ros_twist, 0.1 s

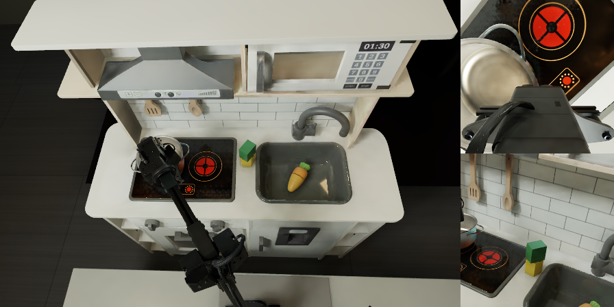R 343 184 117, 13 -9 -99, -76 -65 -4, 8. Camera 0 -1 797, 49 5 -87, -1 -100 -7

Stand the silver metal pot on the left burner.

twist: {linear: {x: -0.007, y: 0.003, z: -0.026}, angular: {x: 0.00, y: 0.00, z: 0.00}}
gripper: {position: 0.000}
